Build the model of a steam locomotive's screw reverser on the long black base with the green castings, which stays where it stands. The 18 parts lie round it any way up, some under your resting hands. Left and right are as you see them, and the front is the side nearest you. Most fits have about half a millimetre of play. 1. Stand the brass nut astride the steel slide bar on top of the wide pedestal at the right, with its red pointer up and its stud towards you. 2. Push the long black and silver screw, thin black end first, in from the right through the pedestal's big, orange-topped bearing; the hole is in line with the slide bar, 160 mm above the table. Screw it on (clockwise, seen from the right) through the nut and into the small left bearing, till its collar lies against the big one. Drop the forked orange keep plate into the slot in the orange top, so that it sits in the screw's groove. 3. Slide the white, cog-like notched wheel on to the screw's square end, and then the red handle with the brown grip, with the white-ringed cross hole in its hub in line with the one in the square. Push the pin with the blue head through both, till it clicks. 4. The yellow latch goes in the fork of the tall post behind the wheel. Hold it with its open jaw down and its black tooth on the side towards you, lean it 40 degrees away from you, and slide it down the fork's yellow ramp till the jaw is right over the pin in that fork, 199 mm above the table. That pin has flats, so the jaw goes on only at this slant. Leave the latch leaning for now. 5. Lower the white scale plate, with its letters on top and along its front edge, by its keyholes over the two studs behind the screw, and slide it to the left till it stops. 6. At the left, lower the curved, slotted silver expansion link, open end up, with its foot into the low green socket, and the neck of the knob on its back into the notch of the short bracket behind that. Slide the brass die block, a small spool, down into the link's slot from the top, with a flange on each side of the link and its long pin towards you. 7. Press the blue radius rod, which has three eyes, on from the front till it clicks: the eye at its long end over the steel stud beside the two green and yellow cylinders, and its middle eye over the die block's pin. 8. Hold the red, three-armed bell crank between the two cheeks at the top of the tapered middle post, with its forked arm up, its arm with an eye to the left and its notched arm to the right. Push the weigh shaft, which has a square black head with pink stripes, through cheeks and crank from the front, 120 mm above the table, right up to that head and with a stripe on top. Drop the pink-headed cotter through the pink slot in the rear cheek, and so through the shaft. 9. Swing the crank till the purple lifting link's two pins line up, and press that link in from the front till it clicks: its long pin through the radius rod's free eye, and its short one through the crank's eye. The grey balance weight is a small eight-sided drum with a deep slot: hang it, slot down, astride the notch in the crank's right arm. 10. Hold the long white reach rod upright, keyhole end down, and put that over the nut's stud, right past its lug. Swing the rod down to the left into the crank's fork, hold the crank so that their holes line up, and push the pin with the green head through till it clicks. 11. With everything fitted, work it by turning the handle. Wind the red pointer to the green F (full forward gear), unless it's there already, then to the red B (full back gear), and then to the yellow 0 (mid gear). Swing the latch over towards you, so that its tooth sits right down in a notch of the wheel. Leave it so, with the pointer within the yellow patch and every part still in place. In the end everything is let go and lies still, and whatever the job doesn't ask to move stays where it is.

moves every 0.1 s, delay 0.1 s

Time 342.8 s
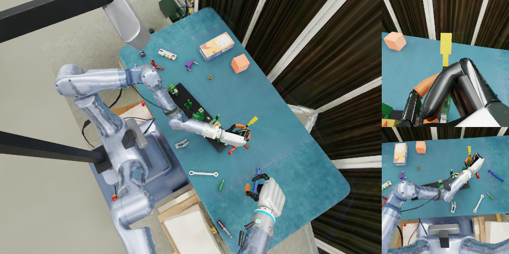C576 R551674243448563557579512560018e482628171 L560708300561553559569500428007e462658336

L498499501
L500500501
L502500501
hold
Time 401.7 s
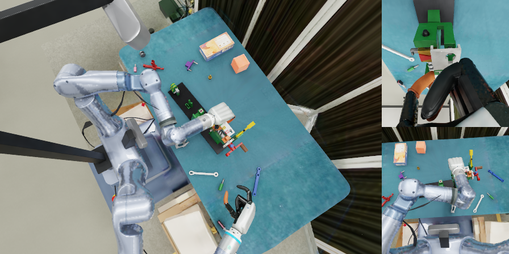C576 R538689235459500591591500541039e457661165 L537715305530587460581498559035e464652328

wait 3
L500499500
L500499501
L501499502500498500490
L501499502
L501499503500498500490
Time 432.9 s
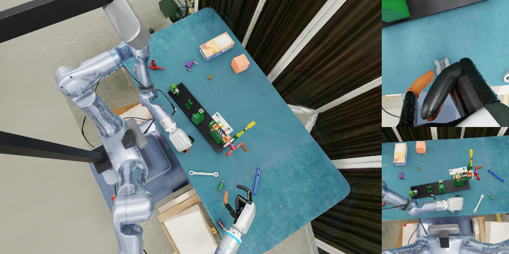C576 R538689235459500591591500541040e457661165 L491748290504600503541501409038e451654363

L495511499
L498510500
L499508500
L500507500
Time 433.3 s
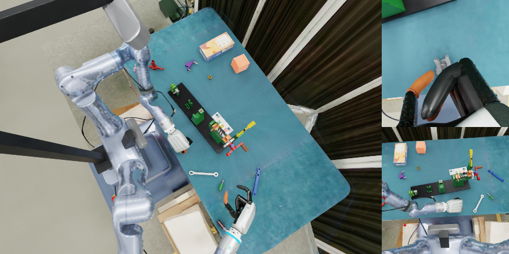C576 R538689235459500591591500541040e457661165 L489753289505600504538502408038e451658362

L500507500
L499507500
L499506500
L500503500
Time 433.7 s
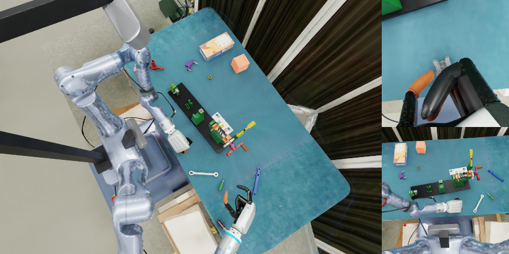C576 R538689235459500591591500541040e457661165 L489755289505600504538502408038e450660362

hold
hold
hold
L500502500
L500505500
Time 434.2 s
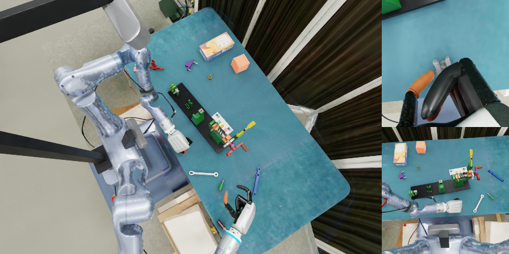C576 R538689235459500591591500541040e457661165 L489756289505600504539502408038e450661362

L500506500
L500505500
L500504500
L500504500
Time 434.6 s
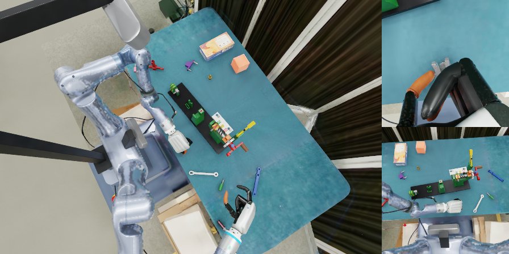C576 R538689235459500591591500541040e457661165 L489758289505600504539502408038e450662361

L500502500
hold
hold
hold
L500501500500500500492
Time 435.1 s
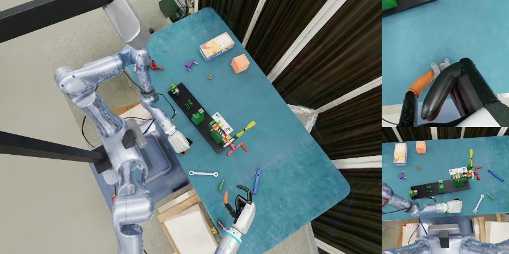C576 R538689235459500591591500541040e457661165 L489759289505600504539502408038e450663361

L500502500500500500492
L499501500500500500464
L499500500500500500467
L500500500500500500475
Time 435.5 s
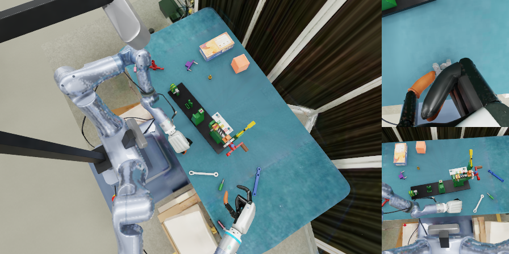C576 R538689235459500591591500541040e457661165 L489759289505600504539502408031e450663361

L500500500500500500474
L500500500500500500474
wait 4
L500488501
L500476502
L498467517501500499490
L493465532502499497490
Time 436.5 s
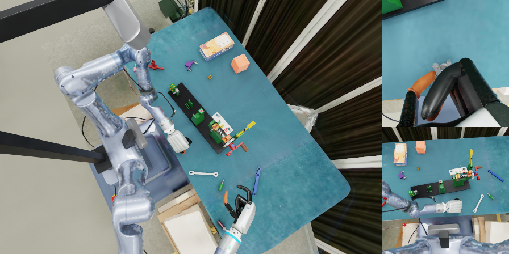C576 R538689235459500591591500541040e457661165 L488753290504600504538502408031e450658363

L494472537504498494490
L495479534504497492490
L494481532504497492490
L496488520503498495490
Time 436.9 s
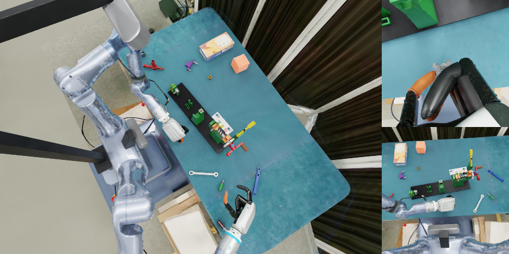C576 R538689235459500591591500541040e457661165 L485742304513599509540503409031e444648371

L498489521504498494490
L497485528505497491490
L496483533505496491490
L497489520503498494490
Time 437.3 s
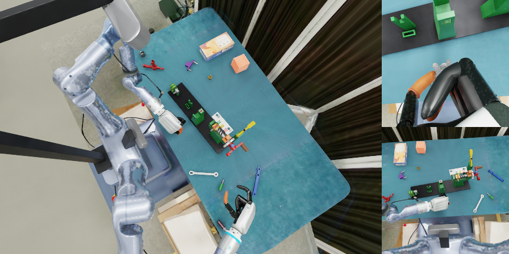C576 R538689235459500591591500541040e457661165 L484737314524596516544504410031e438645376

L499490521504498493490
L499486528506497489490
L498487528506496490490
L499488528506496489490
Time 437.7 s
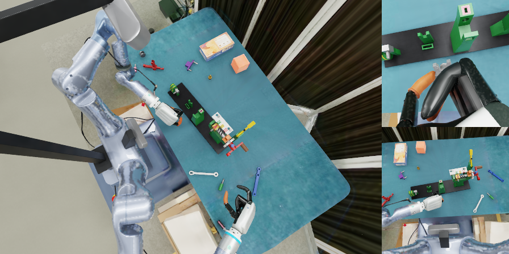C576 R538689235459500591591500541040e457661165 L483732324535591524547505412031e432644380

L502487531508496486490
L501493522505497491490
L503495518505497490490
L507493522508496486490
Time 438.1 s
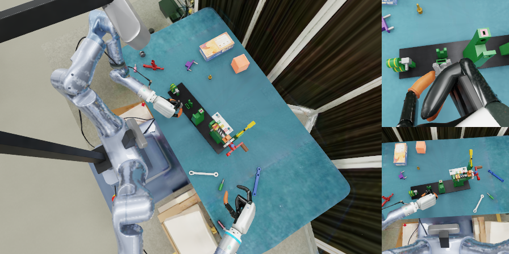C576 R538689235459500591591500541040e457661165 L484728334548581534552505415031e425648383

L508498522508495485490
L511500518508496484490
L515504512508496484490
L518507509509495484490
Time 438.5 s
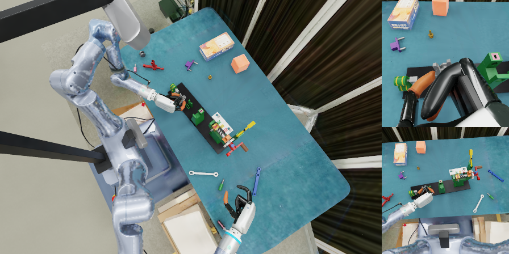C576 R538689235459500591591500541040e457661165 L488727343562563547558503419031e420659383

L515517502505497490490
L511522498501499495490
L508519497501499497490
L507515497
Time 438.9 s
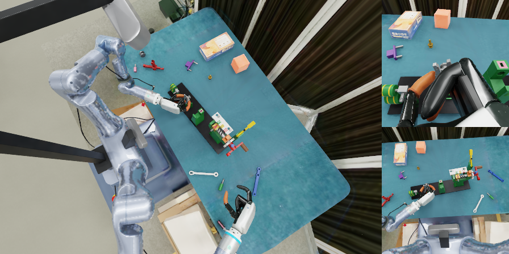C576 R538689235459500591591500541040e457661165 L494734344568551553561501421031e420673378

L505511499
L503509500
L501509500
L500508501
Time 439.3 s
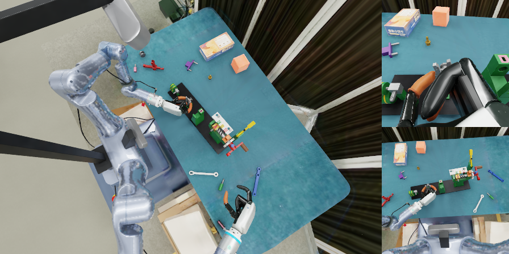C576 R538689235459500591591500541040e457661165 L496739344568550553561500421031e420677375

L500507501
L500507500
L500507500
L500506500
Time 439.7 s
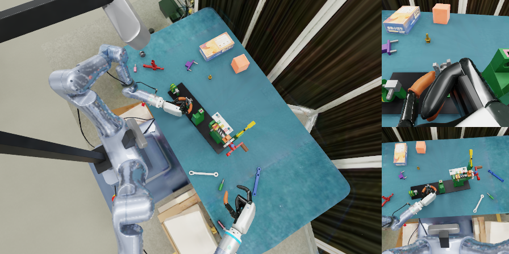C576 R538689235459500591591500541040e457661165 L496742344568550553562501421031e420680374

L500503500
hold
hold
hold
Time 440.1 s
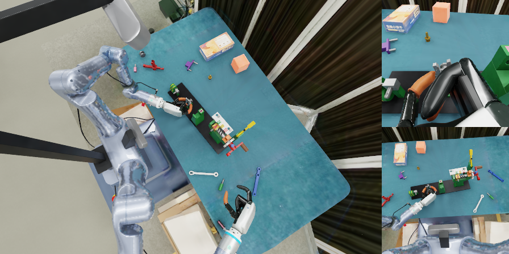C576 R538689235459500591591500541040e457661165 L496743344568550553562501421031e420681373

L500501500501501497490
L501503500502501495490
L500505500502502495490
L500504500502502495490
L501504501503501495490
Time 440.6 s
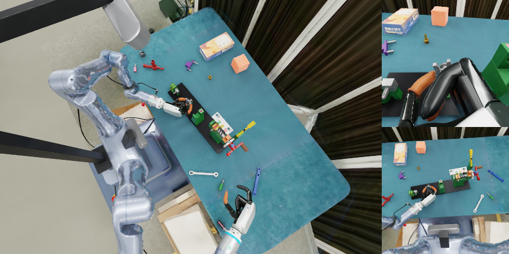C576 R538689235459500591591500541040e457661165 L496744344572545553560498420031e419685370

L501504500502501496490
L500502499
L500500500
hold
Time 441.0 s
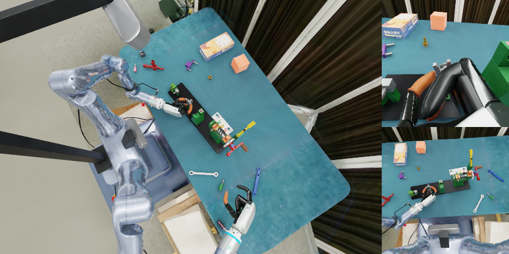C576 R538689235459500591591500541040e457661165 L496745344575540553559497419031e418689367

hold
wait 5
L500500501500501500490
L500502501
L500502501
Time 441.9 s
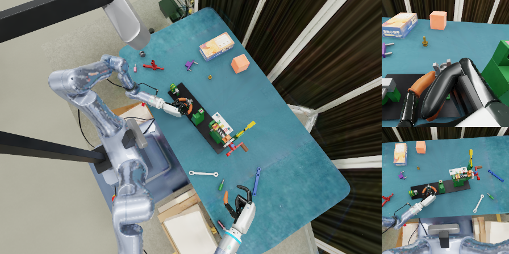C576 R538689235459500591591500541040e457661165 L496745344575540552558498419031e418688367

L500500500
hold
hold
hold
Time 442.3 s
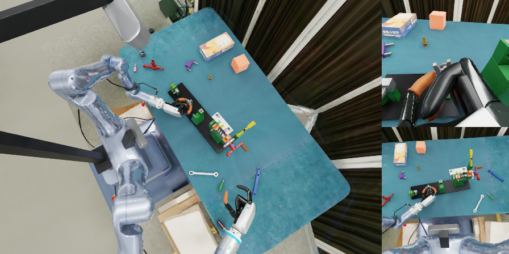C576 R538689235459500591591500541040e457661165 L496745344575540552558498419031e418689367

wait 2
L501502500
L501503500
L501503501
L500502502
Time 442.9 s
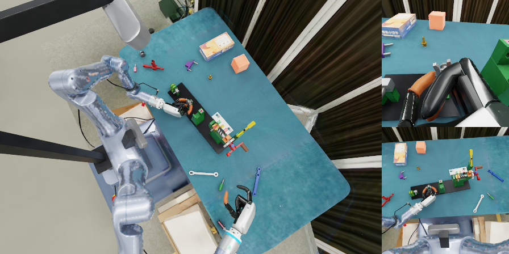C576 R538689235459500591591500541040e457661165 L496745344576540552558497418031e418689367

L500502502
L500502502
L499502502
L499502501
L499501501
L499503501
L499504500
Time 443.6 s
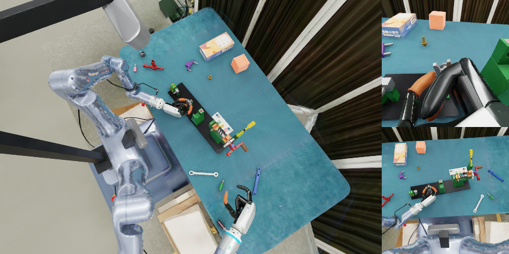C576 R538689235459500591591500541040e457661165 L496746344575540552558497418031e418689366

L499504500
L499504500
L500505500
L500504500
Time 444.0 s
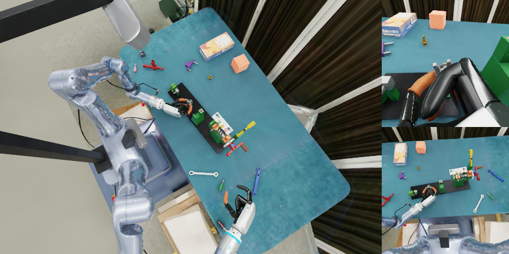C576 R538689235459500591591500541040e457661165 L496747344575540552558497419031e418690366

L500503500
L500503500
L500503500
L500503500
L500502500
L500502500
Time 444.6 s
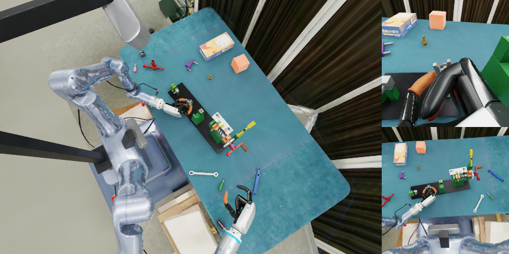C576 R538689235459500591591500541040e457661165 L496747344575540552558497419031e418690365

L500500500
hold
hold
hold
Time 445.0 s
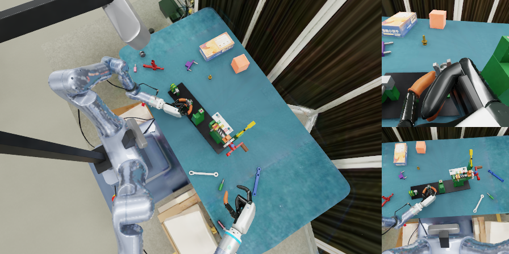C576 R538689235459500591591500541040e457661165 L496747344575540552558498419031e418690366

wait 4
L500501500
L500503500
L500504500
L500500500
hold
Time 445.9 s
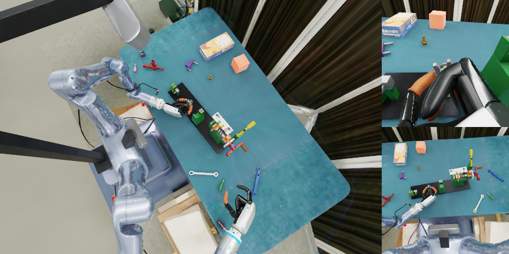C576 R538689235459500591591500541040e457661165 L496747344575540552558497419031e418690365

hold
hold
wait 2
L500502500
hold
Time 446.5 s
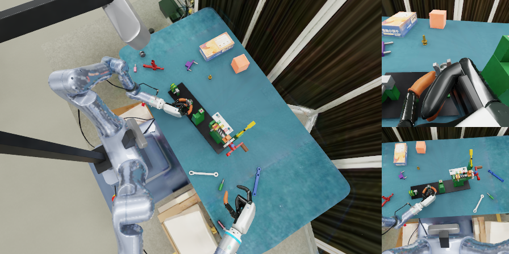C576 R538689235459500591591500541040e457661165 L496747344575540552558498419031e418690366

hold
hold
L500503500501500498490
L500503500502500497490
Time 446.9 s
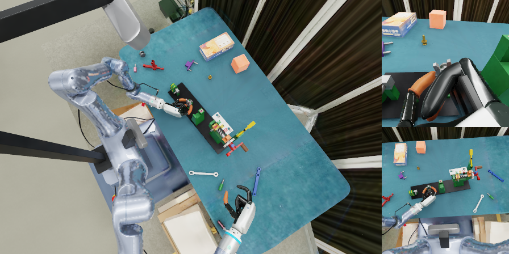C576 R538689235459500591591500541040e457661165 L496747344576539552558497418031e418690365

L500502500502500500490
hold
L500501500500500503490
L500501500500500504490
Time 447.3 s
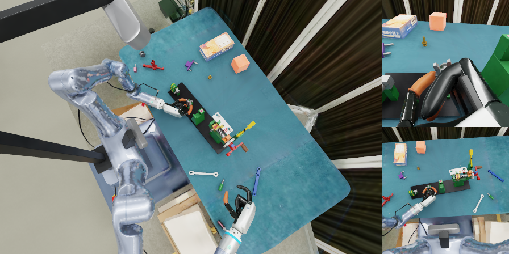C576 R538689235459500591591500541040e457661165 L496747344576538553558498419031e418692364

L500501500499500503490
hold
L500502500498500500490
L500503500497501500490
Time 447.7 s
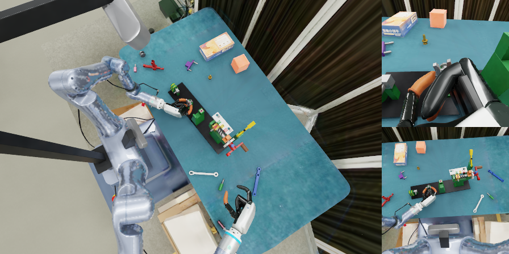C576 R538689235459500591591500541040e457661165 L496748344574541553558499419031e418690366

L500502499498500499490
L500501499499500498490
L500500499499500498490
L500500499500500498490
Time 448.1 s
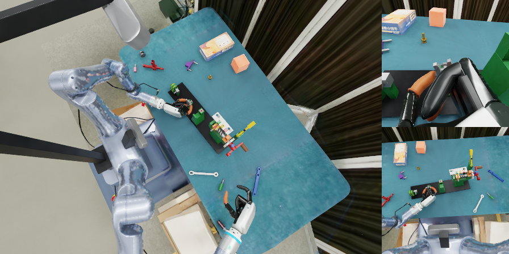C576 R538689235459500591591500541040e457661165 L496748345575541551558496418031e418692364

L500499499501500498490
L500499499502500498490
hold
L500500499503500500490
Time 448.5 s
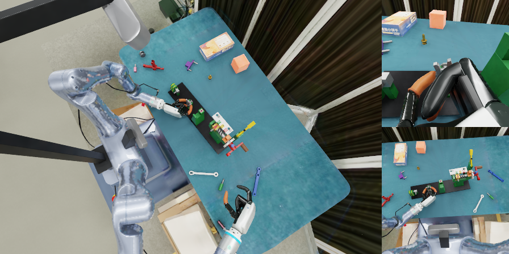C576 R538689235459500591591500541040e457661165 L496748345576538552558496419031e417693362

L500500499501500501490e496496506
L500501500499501502490e496496506
hold
L500502499
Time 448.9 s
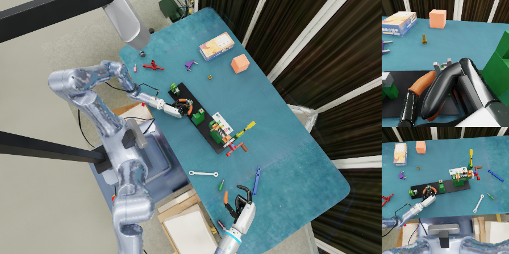C576 R538689235459500591591500541040e457661165 L496749345576539552558497419031e416693363

L500503499
L500502499
L500500500
hold
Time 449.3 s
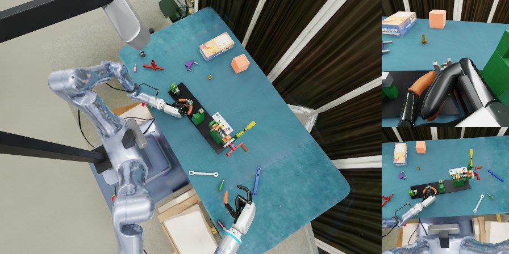C576 R538689235459500591591500541040e457661165 L496749345576539552558497418031e416693363

hold
hold
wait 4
L500500500500500499514
L500500500500500499514
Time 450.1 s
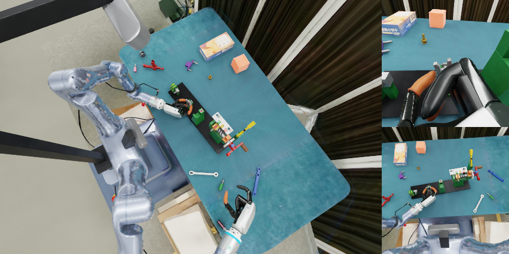C576 R538689235459500591591500541040e457661165 L496749345576539552557497418031e416693363

L500500500500500500511
hold
hold
hold
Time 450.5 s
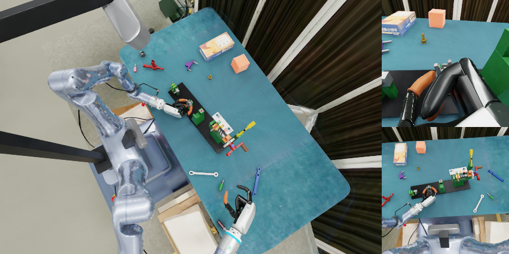C576 R538689235459500591591500541040e457661165 L496749344576539552557497418034e416693363

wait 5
L492494494
L483488489
L489478497494498501500
L498467509490495501500
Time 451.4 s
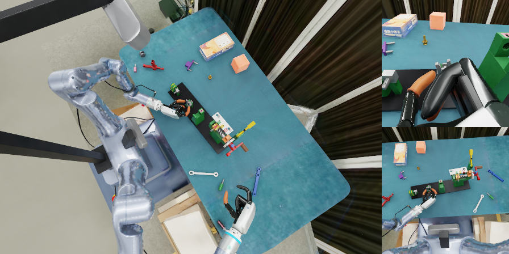C576 R538689235459500591591500541041e457661165 L492745342576539552558496419034e415690367

L506470516488492501500
L508479516485491502500
L508484515484491502495
L508485514484491502495
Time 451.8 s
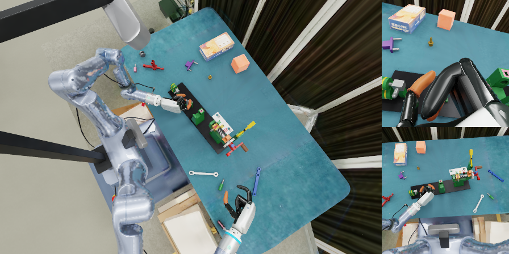C576 R538689235459500591591500541041e457661165 L494734347569551551567482428034e415682374

L509486514484491502495
L509488514484491501500
L508489515484491501495
L508490515484491502500
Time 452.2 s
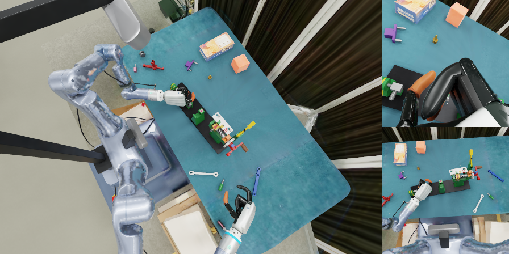C576 R538689235459500591591500541041e457661165 L498729353561565546576468443030e415679376

L508491515484491502495e505491505
L509493514484491502500e505492504
L509494514484490501500
L508495514484491501500
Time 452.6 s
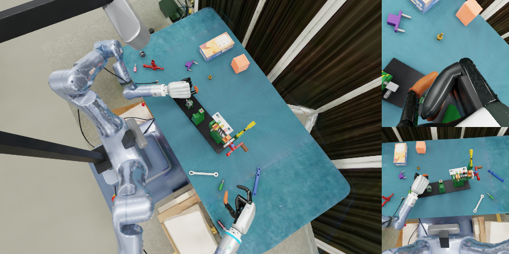C576 R538689235459500591591500541041e457661165 L502725359553576536583459463023e416675378

L508496514484491502500
L509497515484491502500
L509499513483491502500
L508500514484491502500
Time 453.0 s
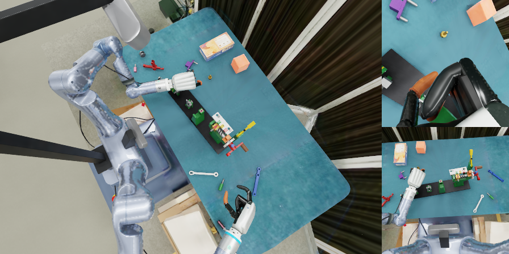C576 R538689235459500591591500541041e457661165 L505724365547585523588455485023e416673380

L508501513484491502500
L508502514484491502500
L509503514484491501500
L509504514484491501500
